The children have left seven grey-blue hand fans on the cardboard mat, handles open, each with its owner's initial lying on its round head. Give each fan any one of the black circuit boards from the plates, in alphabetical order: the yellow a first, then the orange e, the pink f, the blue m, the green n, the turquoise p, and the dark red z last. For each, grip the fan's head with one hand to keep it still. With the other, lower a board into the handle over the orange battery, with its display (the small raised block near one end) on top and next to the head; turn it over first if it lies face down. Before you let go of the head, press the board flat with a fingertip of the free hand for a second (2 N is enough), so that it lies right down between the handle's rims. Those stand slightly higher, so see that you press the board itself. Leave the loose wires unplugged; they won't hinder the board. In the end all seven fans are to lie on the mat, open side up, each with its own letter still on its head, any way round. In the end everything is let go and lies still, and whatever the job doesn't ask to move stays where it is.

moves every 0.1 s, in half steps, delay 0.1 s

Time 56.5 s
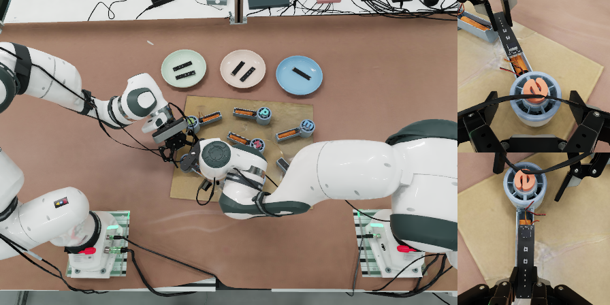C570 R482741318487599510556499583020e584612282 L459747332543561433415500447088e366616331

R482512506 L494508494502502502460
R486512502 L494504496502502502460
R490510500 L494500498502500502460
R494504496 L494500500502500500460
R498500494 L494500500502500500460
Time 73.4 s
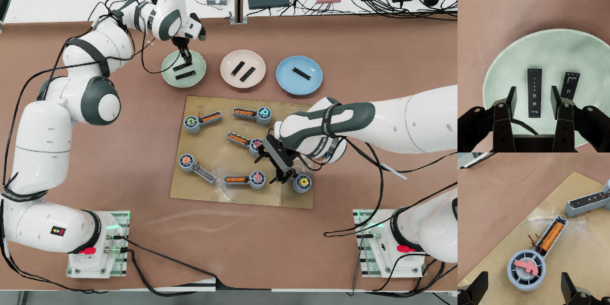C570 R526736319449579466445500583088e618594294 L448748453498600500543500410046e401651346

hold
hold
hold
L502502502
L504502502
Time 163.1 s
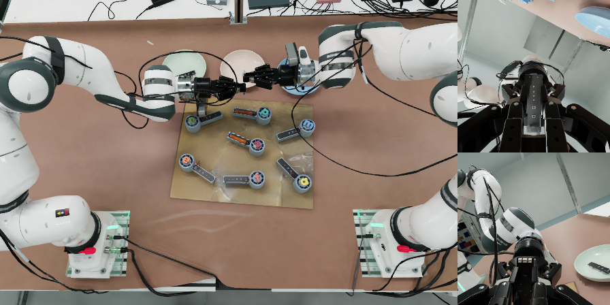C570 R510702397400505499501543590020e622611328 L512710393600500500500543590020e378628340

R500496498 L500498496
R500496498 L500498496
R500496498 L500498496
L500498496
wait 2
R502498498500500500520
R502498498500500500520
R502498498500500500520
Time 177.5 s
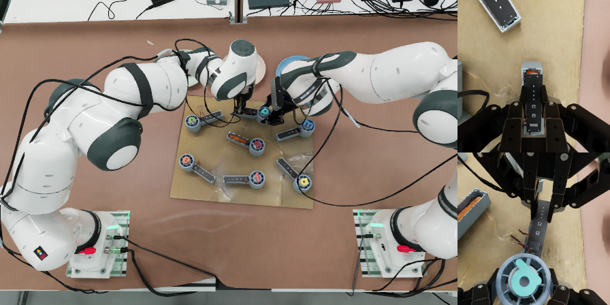C570 R529749384438579500499500600060e610610321 L509745389500600499519501598020e429626317

R502510496
R502510496
R502510496
R502510496
R502510496
R502510496
R502510496
R502510496
R502510496
R502510496
R502510496
R502510496 L500500502502500500514
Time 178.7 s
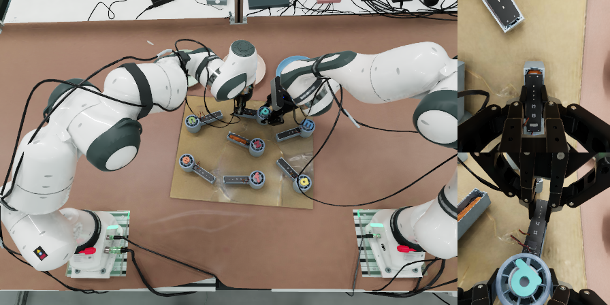C570 R529749384438579500499500600060e610610321 L509745388500600499519501598020e429625316

R502510496 L500498502502500500511
R502510496 L500492502502500500511
R502510496 L500486502502500500505
R502510496 L498488508
R502510496 L494492510
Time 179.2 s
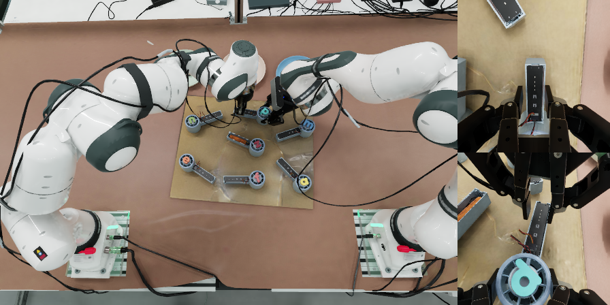C570 R529749384438579500499500600060e610610321 L510744388501600500519500598031e429625316

R502510496 L493496524
R502510496 L495500536
R502510496 L497502538
R502510496 L499504538
R502510496 L501512532
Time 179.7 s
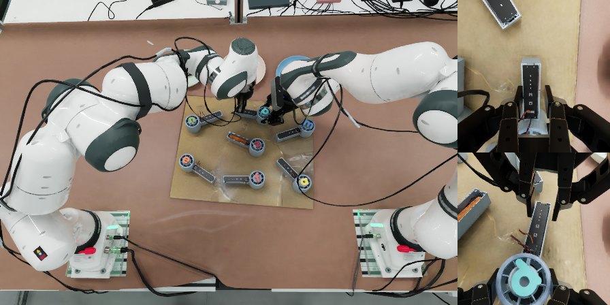C570 R529749384438579500499500600060e610610321 L510742390501600501518499598031e429625316

R502510496 L501520526
R502510496 L501526524
R502510496 L501528524
R502510496 L503528524
R502510496 L505528526
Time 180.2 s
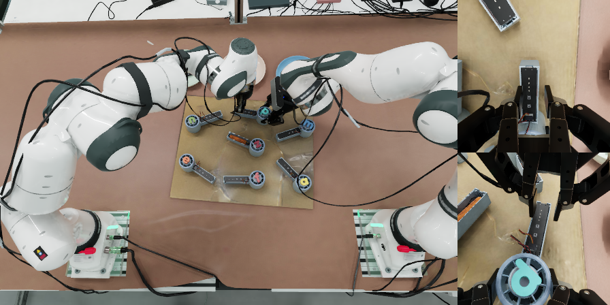C570 R529749384438579500499500600060e610610321 L510744390500600500518500598031e429625317

R502510496 L505526526
R502510496 L505524528
R502510496 L507520528
R502510496 L507518528
R502510496 L507516528
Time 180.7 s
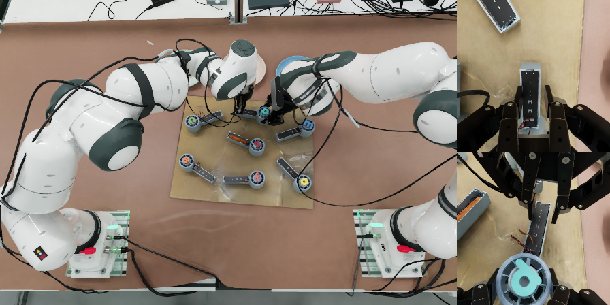C570 R529749384438579500499500600060e610610321 L509746390500600500518500598031e430627317

R502510496 L507516528
R502510496 L507516528
R502510496 L507516528
R502510496 L505516526
R502510498 L503514520
R502510496 L504512514
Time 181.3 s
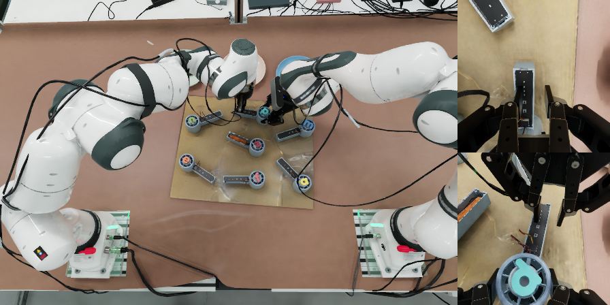C570 R529749384438579500499500600060e610610321 L510746392500600500518500598031e430628318

R502510496 L500512508
R502510498 L500510506
R502510498 L500510506
R502510496 L500510506
R502510496 L500510506
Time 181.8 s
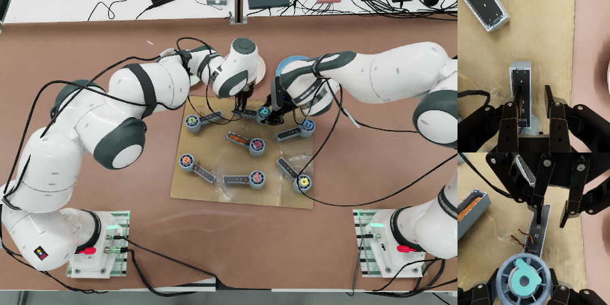C570 R529749384438579500499500600060e610611321 L510746393500600500518500598031e430629319

R502510496 L500510504
R502510498 L500510504
R502510496 L500510504
R502510496 L500510504
R502510496 L500510504
R502510496 L500510504
R502510496 L500510504
R502510496 L500510504
R502510496 L500510504
R502510496 L500500504
R502510496 L500492504
R502508496 L498478506
R502506498 L498464506
R502500496 L480462515500496500500
R502496496 L461460523500492500500
R502496496498500498529 L419466544498484502515
R502496496498500498529 L384470561498474500515
R504492496498500498529 L352472572496468500515
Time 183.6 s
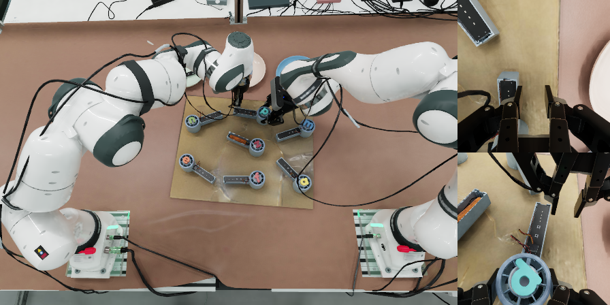C570 R529750384438579499499500600068e610611321 L503745402500600502512499599044e427628321

R502486498500500498521 L336474574496464498500
R504452504500500500508 L330476572496462498500
R506420506 L334476570498462496500
R510388506 L342476568500462496500
R516362502 L348478568500464496500
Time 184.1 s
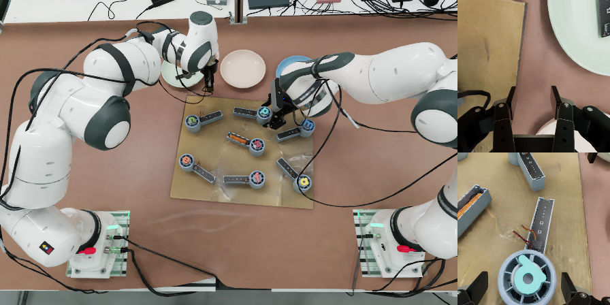C570 R529749384439579499499501600088e611609320 L470746422498600500488500599046e418627327

R519362472 L360478560500466496500
R520370442 L372480557500468496500
R513400392498500498500 L399484543500474496500
R506424356498502498500 L423488534500478496500
R496444338 L455500521500486496500
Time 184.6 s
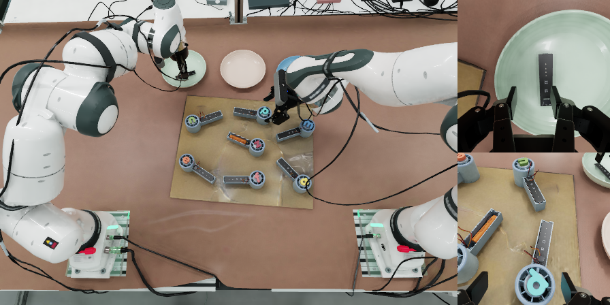C570 R529734376438578499499501600088e615601310 L445745435499600500469500595046e410627332

R494456340500506498500 L480512511500490498500
R499472372 L498514506500494498500
R503486402504504500500 L506510504
R506498442504504502500 L510500506
R505504472 L510490506
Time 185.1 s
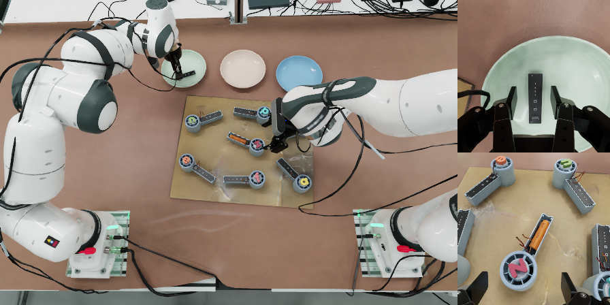C570 R528736350439580499501502600088e616596300 L441750435498600498466501594046e409629334

R502498492 L510484506504496496500
R500492504 L508482506504496496500
R496484506 L508484504
R494478510 L506484500
R492472510 L502486498
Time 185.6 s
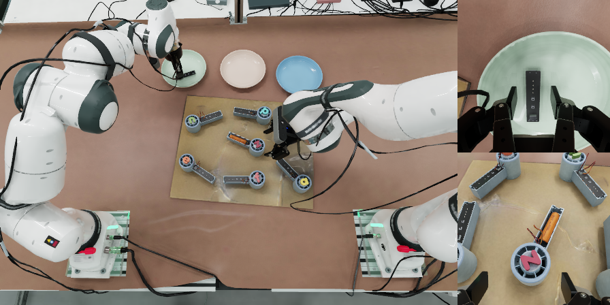C570 R529739348440580499502502600088e615596300 L442749437500600500465500594046e409629334

R492472512 L500488496
R492472512 L498490494
R490472510 L498494492
R492474508 L498498490
R496478506 L496502490
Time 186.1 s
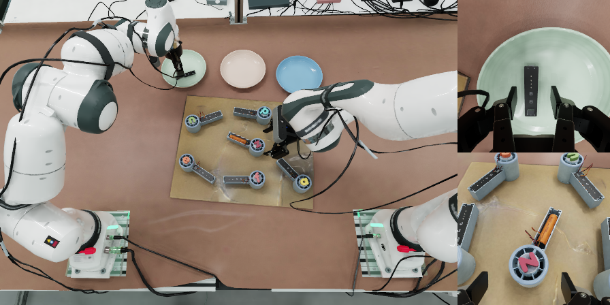C570 R528737349439579500502501600088e615596299 L443747437500600501465499594046e409628334

R500488502 L496504490
R502496498 L496502492
R504502494 L496500494
R504506494
R506506494
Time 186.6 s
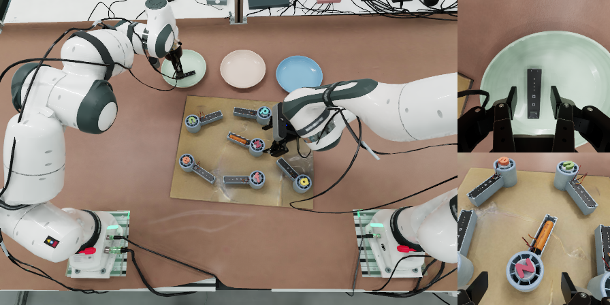C570 R527735350438578502502500600088e616596298 L442748436500600500464500593046e409628333

R506506494
R504504496
hold
L502502504
hold
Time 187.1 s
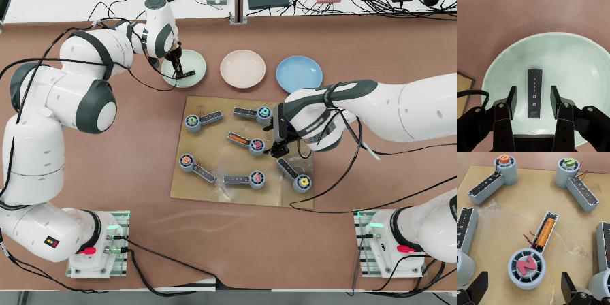C570 R528735350439579501503501600088e615596298 L442747436500600500464500593046e409628333

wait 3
R494508500 L500512502
R490514500 L500522502
R478540499 L502540502
R466564499502498500500 L502558504498502500500
R460580505 L504556504
R456586513 L504546506
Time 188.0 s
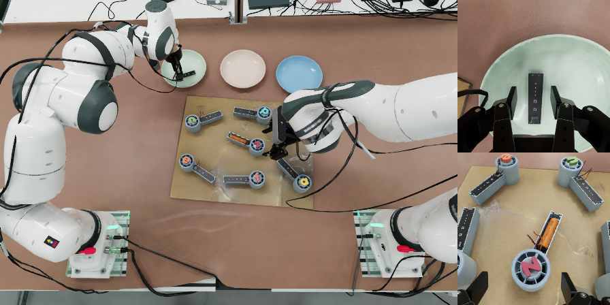C570 R526739347437578500502501600088e613597300 L441752435500600499464500593046e409629334

R463574521 L508528510
R473556523 L508514512
R481536522 L510506514
R487520520 L510506514
R490512518 L510506514
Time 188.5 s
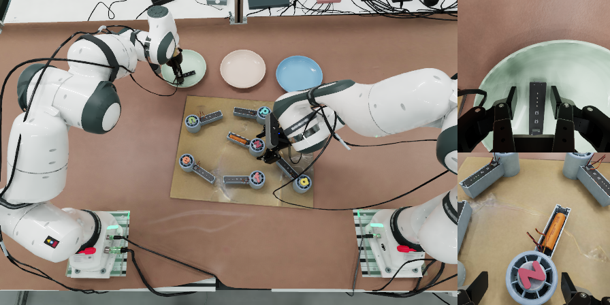C570 R522747348438578499502502600088e608603307 L441755435499600499464500593046e410631335

R492510516 L510506514
R492512514 L508506512500504498460
R494512512 L506508508500502500460
R496514508 L504506504500502500460
R498510504 L502504502498500500471
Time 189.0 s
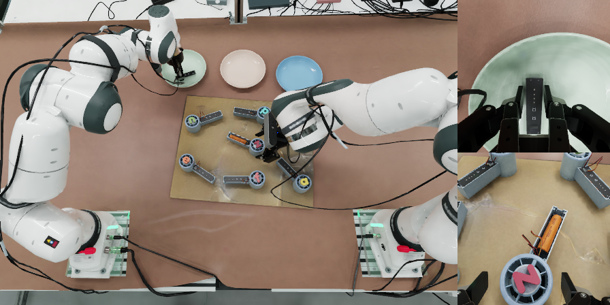C570 R521748349438579501502500600088e607603307 L442755436500600500465500594019e410632335

R498506502 L498506498498500500481
L496504496498500500481
L496504496498500500481
R500494500 L496504494
R502496498 L496504494
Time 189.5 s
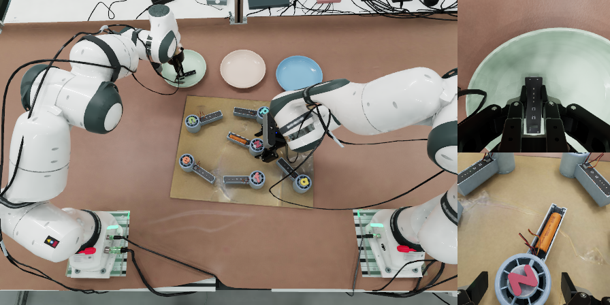C570 R521749350439579501502500600088e606604308 L443755437500600500465500594019e410632336

R502496498 L496504494
R502496498 L496504494
R502496498 L496504494
R502496498 L496504494
R502496498 L496496494
R502496498 L496488496
R502496498500498500460 L500458488
R502496498500498500460 L506428482500504502490
R502496498500498500460 L531396453500514500490
R502496498500498500460 L556370425502524500490
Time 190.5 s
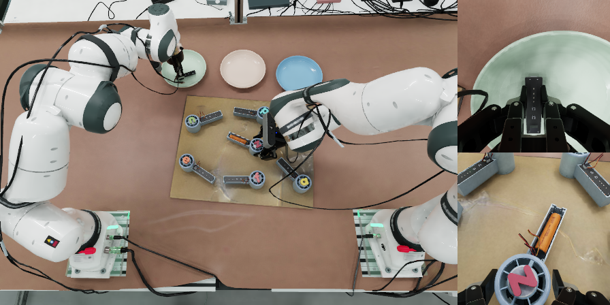C570 R521749350439579501502500600060e606604308 L443752436500600498467502594020e410629333

R502498498500498500460 L581370382504534502490
R502500498500498500460 L594384346504542502490
R502506498500498500460 L597414324504546504490
R502512498 L593440318504548502490
R502512498 L589460324506548502490
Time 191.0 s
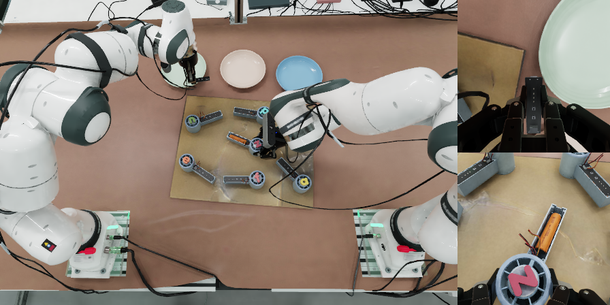C570 R521749350439579501502500600060e606604308 L464737412500600496492504600020e413616322

R502512498 L588472332508548500490
R502512498 L588476338510548500490
R502512498 L590474342510548498490
R502512498 L586472352510546498490
R502512498 L580472362510544498490
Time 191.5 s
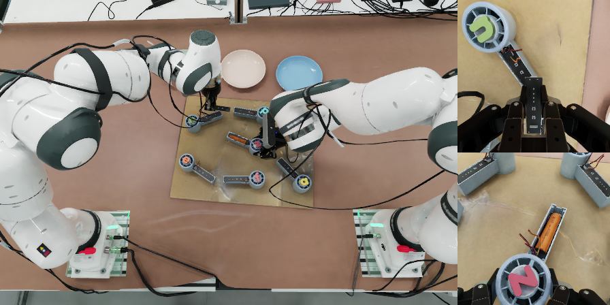C570 R521749350439579501501499600060e606604308 L485737381499600495522505597020e416609310

R502512498 L565484386510538498490
R502512498 L555496405510532496490
R502512498 L538512435510524496490
R502512498 L525524457510518496490
R502512498 L513526480510510498490
